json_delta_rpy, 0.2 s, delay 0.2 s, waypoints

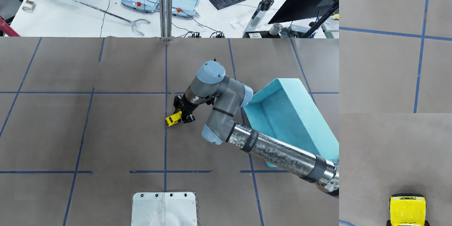R 457 -68 29, -15 30 -94, -89 -45 0, 43. L 465 867 240, -1 4 -100, 7 -100 -4, 88. Camera 228 -18 691, 35 -1 -94, -1 -100 1

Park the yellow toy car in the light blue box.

{"right": {"position": {"x": -10.3, "y": -29.9, "z": 50.0}, "rotation": {"roll": 0.2, "pitch": 0.3, "yaw": 26.4}, "grip": 0.03}}
